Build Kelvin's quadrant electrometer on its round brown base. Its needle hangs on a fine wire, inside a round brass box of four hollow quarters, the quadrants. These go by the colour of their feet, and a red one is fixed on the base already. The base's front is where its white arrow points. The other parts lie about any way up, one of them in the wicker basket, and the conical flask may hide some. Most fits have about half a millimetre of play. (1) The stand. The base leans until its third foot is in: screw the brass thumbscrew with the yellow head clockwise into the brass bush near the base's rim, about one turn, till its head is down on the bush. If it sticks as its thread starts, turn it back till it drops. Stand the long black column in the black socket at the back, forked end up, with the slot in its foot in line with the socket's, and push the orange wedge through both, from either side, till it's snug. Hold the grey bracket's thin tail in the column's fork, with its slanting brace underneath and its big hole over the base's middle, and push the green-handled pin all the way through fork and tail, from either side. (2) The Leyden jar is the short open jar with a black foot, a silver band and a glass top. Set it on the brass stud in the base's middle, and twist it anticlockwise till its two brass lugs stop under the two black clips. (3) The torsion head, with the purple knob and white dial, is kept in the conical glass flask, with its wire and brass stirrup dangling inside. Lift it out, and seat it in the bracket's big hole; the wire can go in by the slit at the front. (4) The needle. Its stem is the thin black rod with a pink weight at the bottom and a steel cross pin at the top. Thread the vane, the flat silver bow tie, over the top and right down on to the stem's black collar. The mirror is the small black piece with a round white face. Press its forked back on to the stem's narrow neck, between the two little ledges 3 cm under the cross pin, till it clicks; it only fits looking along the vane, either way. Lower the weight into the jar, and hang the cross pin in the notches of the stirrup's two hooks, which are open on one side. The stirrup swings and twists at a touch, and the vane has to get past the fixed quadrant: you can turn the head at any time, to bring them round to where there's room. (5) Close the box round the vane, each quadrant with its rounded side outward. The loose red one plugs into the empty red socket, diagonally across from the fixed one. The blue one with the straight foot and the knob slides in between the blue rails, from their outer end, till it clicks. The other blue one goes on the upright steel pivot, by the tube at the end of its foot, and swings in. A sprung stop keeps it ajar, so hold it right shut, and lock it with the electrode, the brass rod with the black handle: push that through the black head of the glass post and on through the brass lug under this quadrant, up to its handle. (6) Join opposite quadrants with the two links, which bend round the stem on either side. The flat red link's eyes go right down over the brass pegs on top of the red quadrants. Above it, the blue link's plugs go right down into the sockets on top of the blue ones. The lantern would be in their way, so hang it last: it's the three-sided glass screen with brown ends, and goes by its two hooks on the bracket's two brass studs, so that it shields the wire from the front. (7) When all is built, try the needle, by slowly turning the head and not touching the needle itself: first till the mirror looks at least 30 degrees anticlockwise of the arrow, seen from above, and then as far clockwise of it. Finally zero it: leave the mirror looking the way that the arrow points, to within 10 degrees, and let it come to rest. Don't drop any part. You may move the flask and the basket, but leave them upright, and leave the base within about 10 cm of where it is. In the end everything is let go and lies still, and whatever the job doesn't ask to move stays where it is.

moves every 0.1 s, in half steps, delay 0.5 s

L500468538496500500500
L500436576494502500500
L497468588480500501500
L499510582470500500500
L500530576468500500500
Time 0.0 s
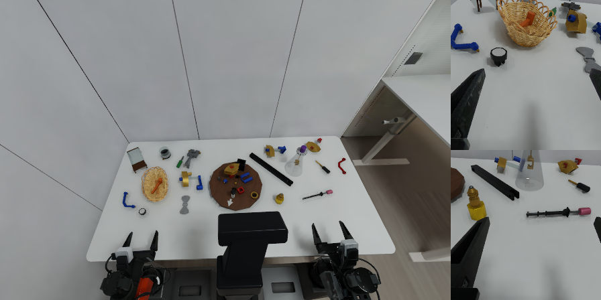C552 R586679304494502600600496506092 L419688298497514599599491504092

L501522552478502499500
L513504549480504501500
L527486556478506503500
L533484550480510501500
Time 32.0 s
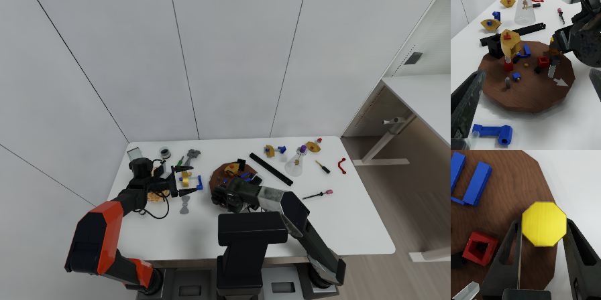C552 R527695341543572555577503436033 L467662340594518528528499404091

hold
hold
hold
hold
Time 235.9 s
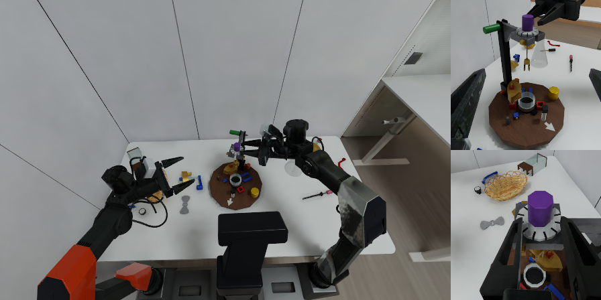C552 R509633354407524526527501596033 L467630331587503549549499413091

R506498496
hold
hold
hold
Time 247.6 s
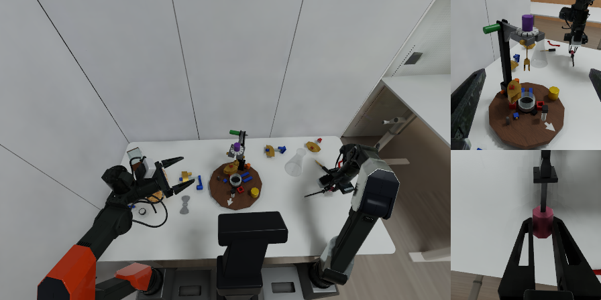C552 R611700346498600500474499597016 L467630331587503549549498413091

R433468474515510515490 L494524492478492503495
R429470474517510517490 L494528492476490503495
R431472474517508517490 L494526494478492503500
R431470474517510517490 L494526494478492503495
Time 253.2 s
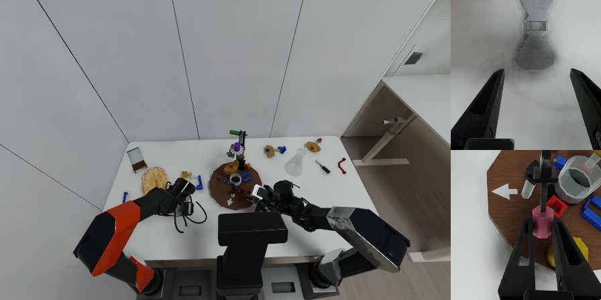C552 R515684333427549547541477588016 L449703323499597526600500504057

L498514502
L500508502
hold
L500500502500500500460
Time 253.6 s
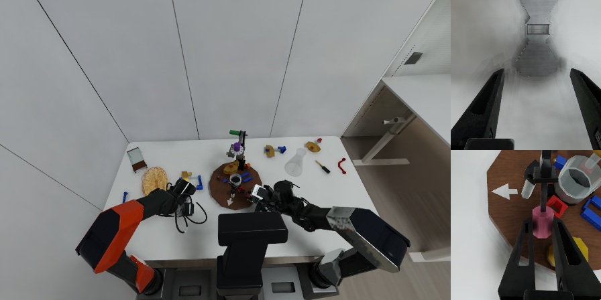C552 R515684333427549547541477588016 L449707323499597526600500504057

L500500502500500500460
L502500500500500500460
L502500500500500500464
L500500500500500500464
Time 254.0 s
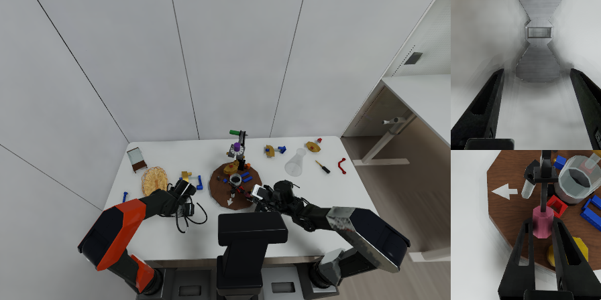C552 R515684333427549547541477588016 L449709324499597526600500504057

L500500500500500500464
hold
hold
hold
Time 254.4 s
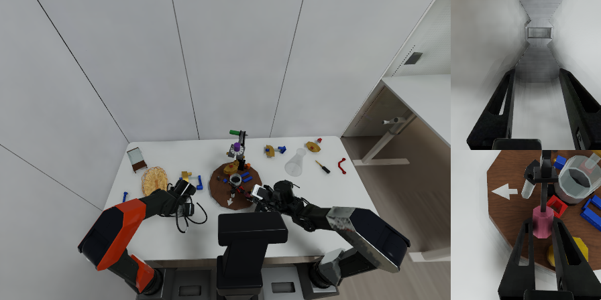C552 R515684333427549547541477588016 L449709324499597526600500504037

hold
L500484500
L502468500
L502456502
L502452502
L502466502
L502484502
L500494498
L498496498
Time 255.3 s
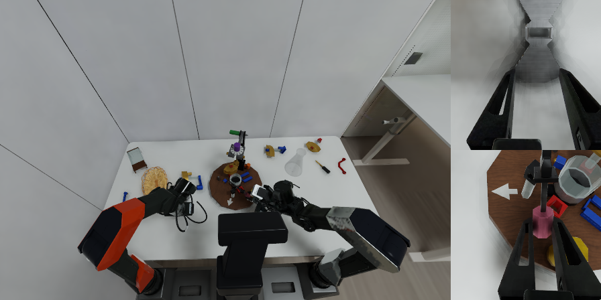C552 R515684333427549547541477588016 L448706324498597524600501504037

L498494498
L498494498
L500496498
hold
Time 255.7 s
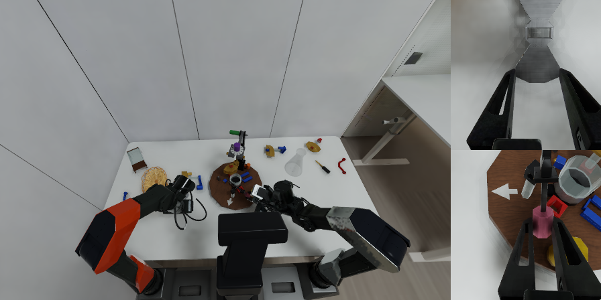C552 R515684333427549547541477588016 L449701324499597525600500504037

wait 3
L528466502505510490490
L556434501507520480490
L570412506509524474490
L570412506509522476490
L570414506509522476490
L572416504507524476490
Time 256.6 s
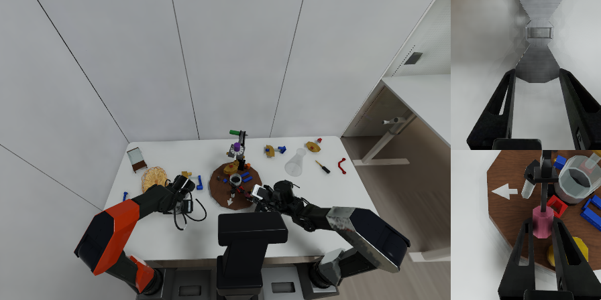C552 R515684333427549547541477588016 L450700324500597525600499503037

L572416504507524476490
L572418506507522478490
L572420506507522478490
L572418506507524476490
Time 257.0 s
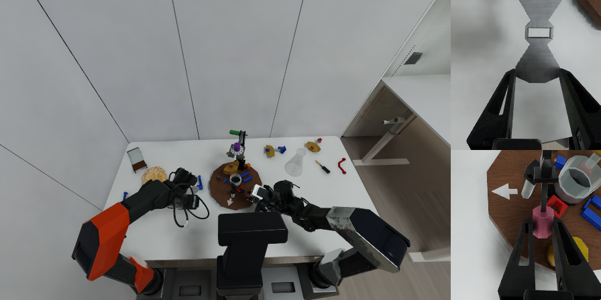C552 R515685333427549547541477588016 L462684324519594528598484488037

L564442506507520478490
L552468507505514484490
L540486504503512488490
L534488504503510490490
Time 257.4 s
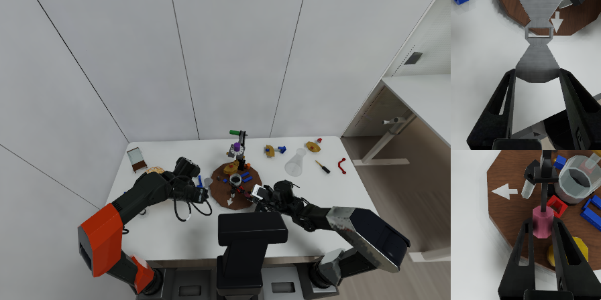C552 R515685333427549547541477588016 L475669324537589529592470474037

L524490503502508494490
L520500505502506496490
L518510505502504496490
L518514503
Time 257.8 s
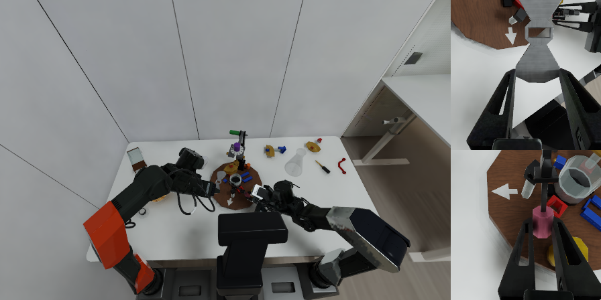C552 R515685333427549547541477588016 L487657324554580526582458460037

L516514499500504498490
L516510501
L514510501500504498490
L510508501
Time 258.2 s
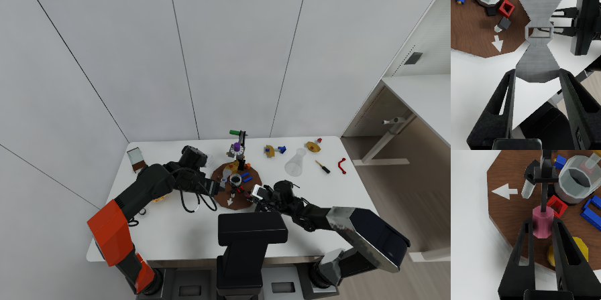C552 R515685333427549547541477588016 L492655325559577525578455456037

L506508502
L504504502
L504504502
L504506502
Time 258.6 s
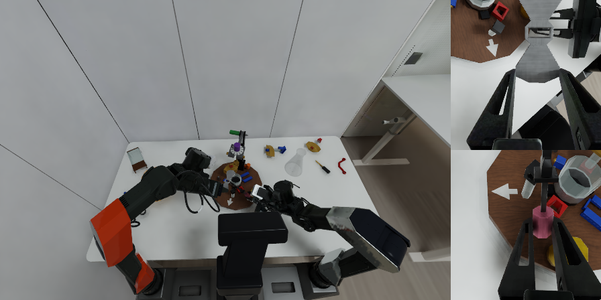C552 R515685333427549547541477588016 L495656325560576524576454454037

L502506502
L502504502
hold
hold
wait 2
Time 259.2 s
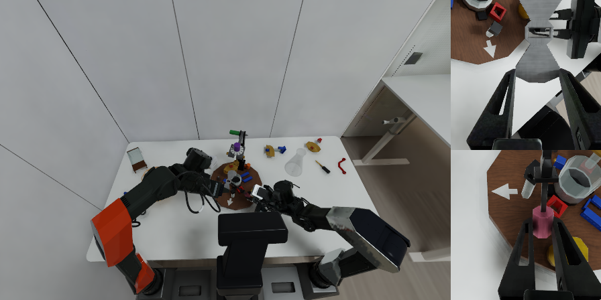C552 R515685333427549547541477588016 L495657325561576523575454453037

L500500502498498500490
L498498504
L502504502
L506506498
L506508498
L506510498
L506510500
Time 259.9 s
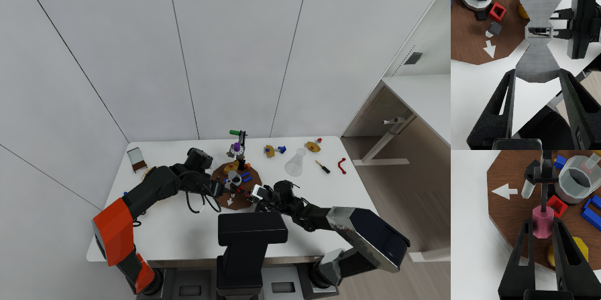C552 R515685333427549547541477588016 L496657325561576523575454453037

L506510500
L504506500
L502504498
hold
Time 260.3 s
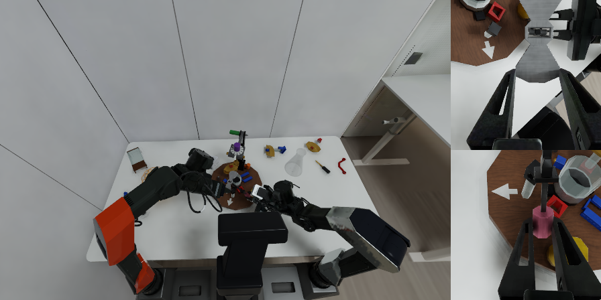C552 R515685333427549547541477588016 L497659325561576522575453453037

hold
hold
hold
L508512500
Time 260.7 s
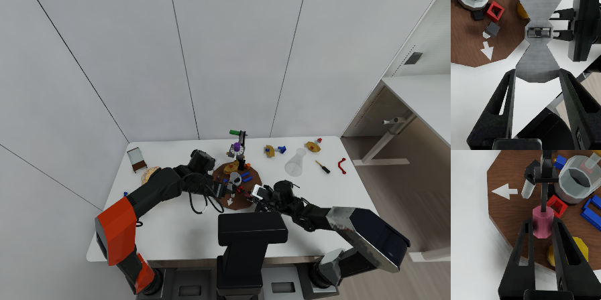C552 R515685333427549547541477588016 L498660325561576522575453453037

L516526501
L518534499
L518534499
L520536499
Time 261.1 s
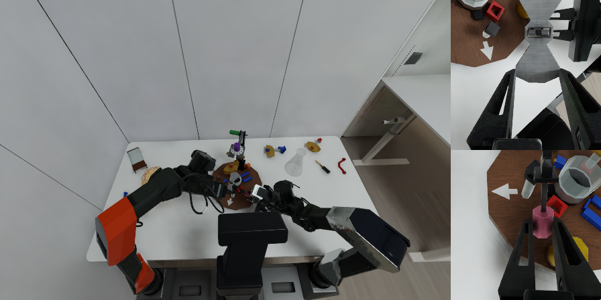C552 R515685333427549547541477588016 L498660325561576522575453454037

L520536497
L520536497
L518534499500500500490
L512524499
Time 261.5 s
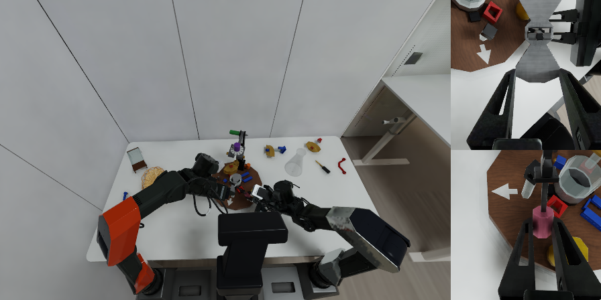C552 R515685333427549547541477588016 L501664325561576523575453454037

L508520498
L510516501
L510518501
L508518498
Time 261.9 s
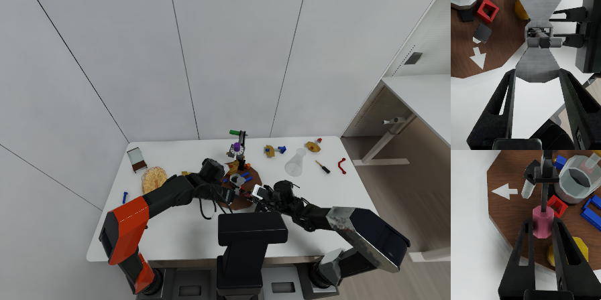C552 R515685333427549547541477588016 L504671325561576523575453454037

L508516498
L508516498
L510516501
L508512498
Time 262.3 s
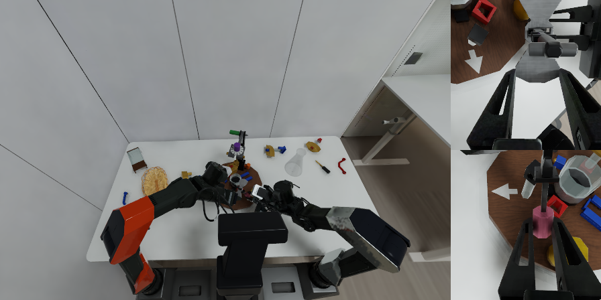C552 R515685333427549547541477588016 L507674325562575523575453454037

L504506498
hold
hold
hold
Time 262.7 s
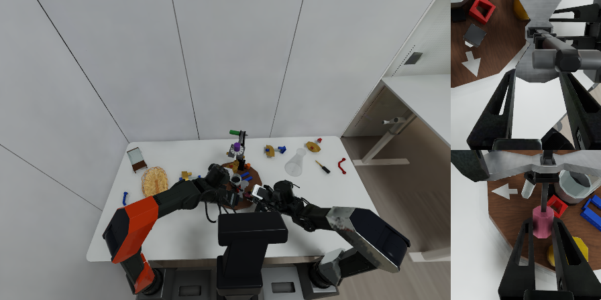C552 R515685333427550547541477588016 L508677325561575523575453454037

L498500502500502498490
L492498504500504498490
L494496502500504498514
L496496500500500500512
L496498500500500500510
L496496500
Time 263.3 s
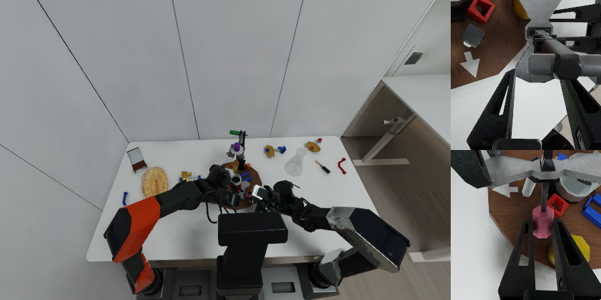C552 R516685332427550547541477588016 L508678325561576523575453454037

L496496502
L496496500
L490488497
L482478495
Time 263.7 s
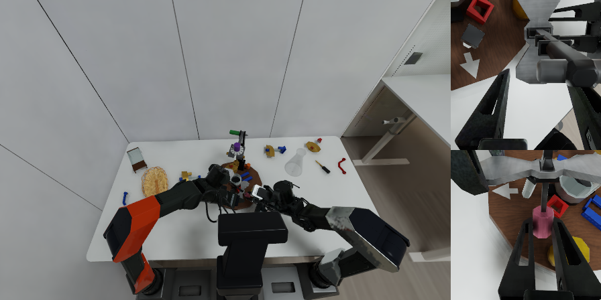C552 R515685333427550547541477588016 L508678325562575522574453452048

L468458490
L457444488
L470456492
L490480499
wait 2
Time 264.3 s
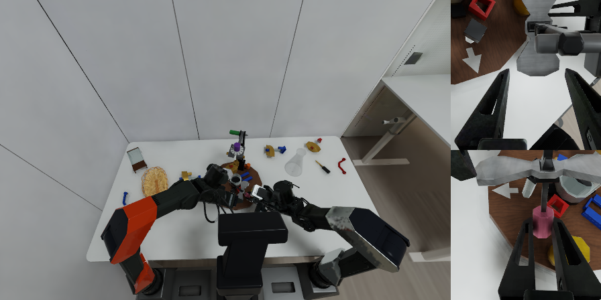C552 R515685333427550547541477588016 L506676324562576521574453452048

hold
hold
hold
hold
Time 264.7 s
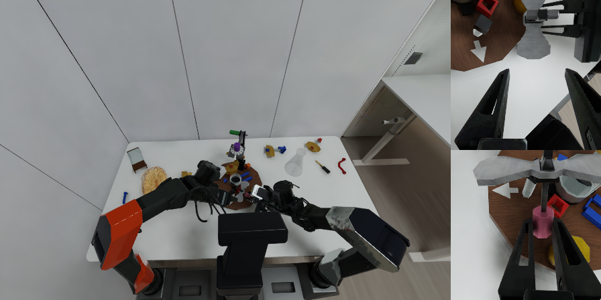C552 R515685332427550547541477588016 L502669323563575523574453452048

hold
hold
hold
R491484487492504504490 L472484500496490504500
R479468475484506507490 L446470501493480510500
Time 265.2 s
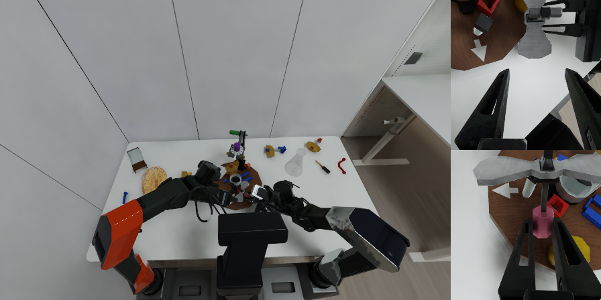C552 R515685332427550547541477588016 L502670323562575522574453452048

R476458471487502509490 L444462503496478508500
R474458468487502509490 L444456503496478506500
R476462465482504507490 L438458503493474510500
R474464464484502507490 L444460503496476508500
R472460464483502509490 L440468501496478508500
R470460460477502509490 L430476500493474510500
R476466469484500507490 L442482501496478508500
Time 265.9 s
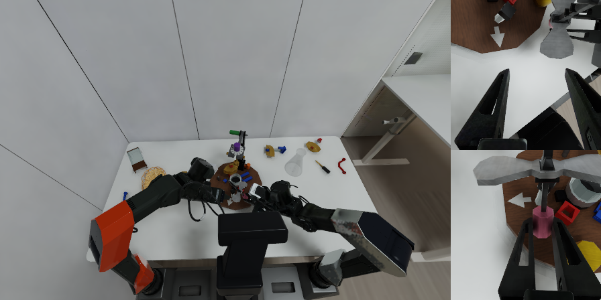C552 R512681329427552544545488589016 L493666323555580525582455464048

R487480485496500504490 L444498501496478508500
R496496496 L436514500491474510500
L442516499491478510500
L440522497492478508500
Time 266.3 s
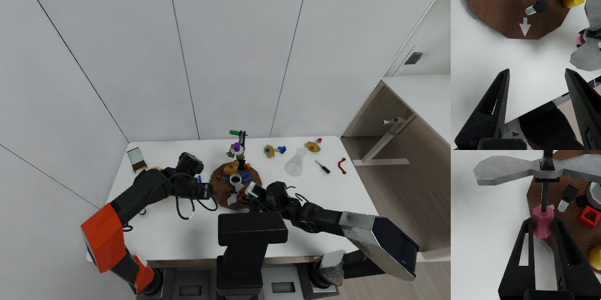C552 R508674322426554539548503588016 L480661323544585528590460480048

L434528498491476510500
L438524499491478510500
L440524499492476508500
L432530496490474507500
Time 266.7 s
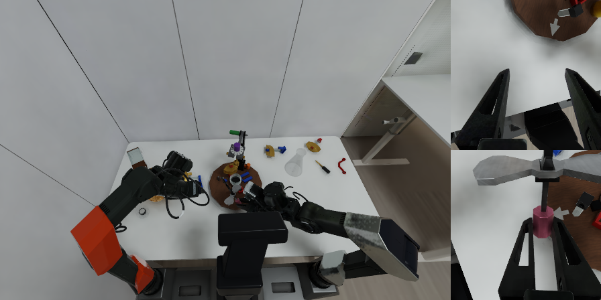C552 R505671319424554536547507588016 L469661323534589530594465497048

L438526497492478508500
L438526499492478508500
L434528498490474507500
L440526497490476505500
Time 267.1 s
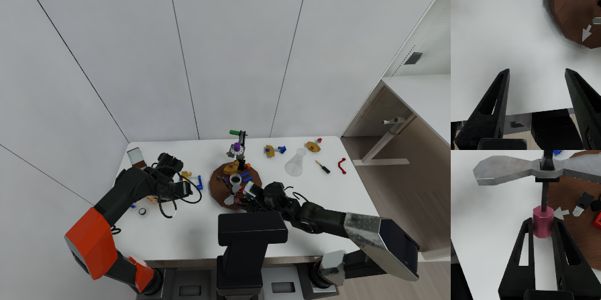C552 R505671319424554537548508588016 L457666323524593528595471513048

L440526499490476505500
L434528498488476505500
L440528499490478505500
L438530499488476505500
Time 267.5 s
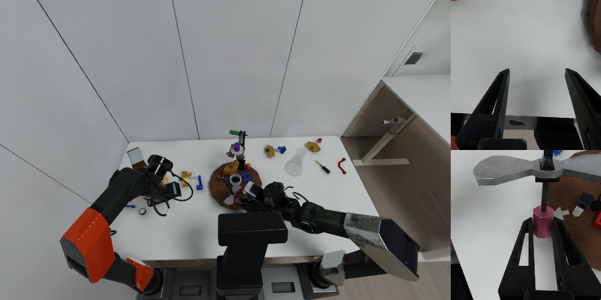C552 R505671319424554537548508587016 L445672323515596525593478530048

L434532498486474505500
L440530499488476503500
L440530497488478503500
L434532498486476503500
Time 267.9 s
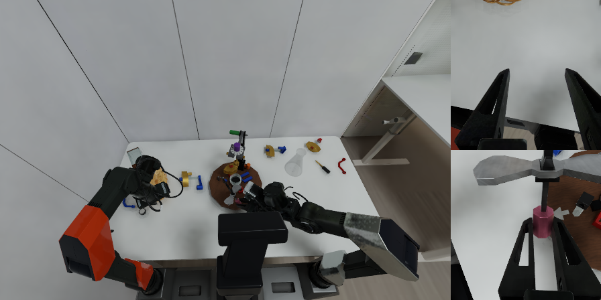C552 R505671319424554537548508587016 L433677323508598519588484546048

L440530501488476503500
L448532501488480501500
L456528500492484502500
L460526500492484502500
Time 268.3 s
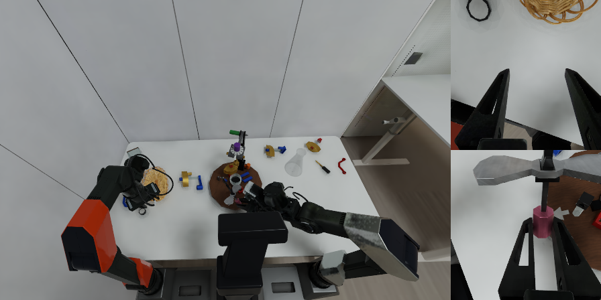C552 R505671319424554537548508587016 L423682323504599512580490559048

L468522498494488502500
L480514501496492502500
L492516500
L498518500
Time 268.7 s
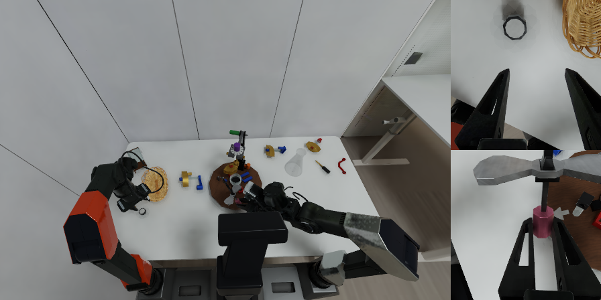C552 R505671319424554537548508587016 L411688322501600504570497571048

L498520498
L498518500
L498516500
L498516500
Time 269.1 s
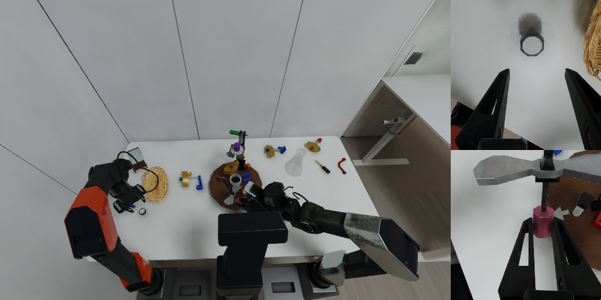C552 R505671319424554537548508587016 L406691322500600500565500576048

L498516500
L498510500
L498504500
hold
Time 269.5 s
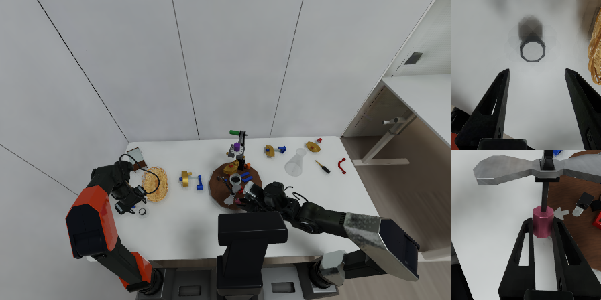C552 R505671319424554537548508587016 L405694322500600500565500576048

hold
L496516500
L494526500
L496528496
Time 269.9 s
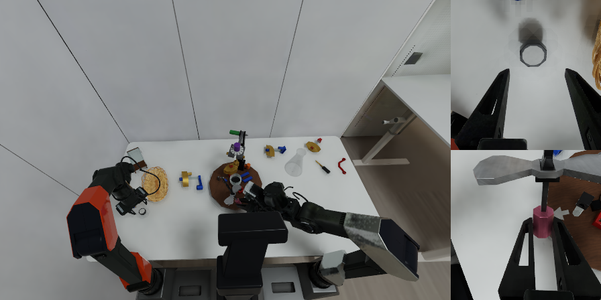C552 R505671319424554537548508587016 L405696322500600500565500576048

L496522498
L498518498
L498518498
L498514498
L498514500
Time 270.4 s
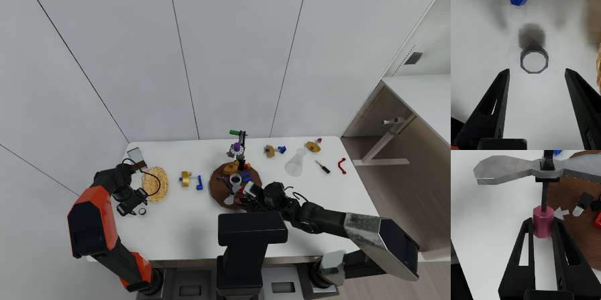C552 R505671319424554537548508587016 L405699322500600500565500576048

L500516500
L500514500
L500508498
hold
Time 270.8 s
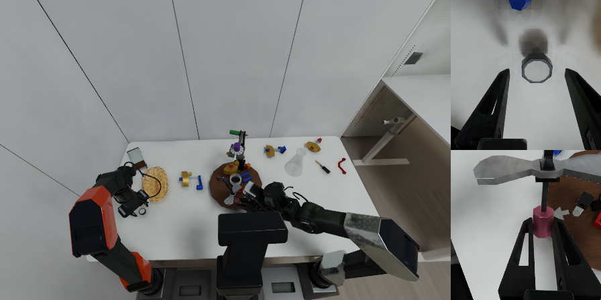C552 R505671319424554537548508587016 L405703322500600500565500576048

L500502500500498500460
L500500500502498500460
L500500502502500500466
L500500500500500500475
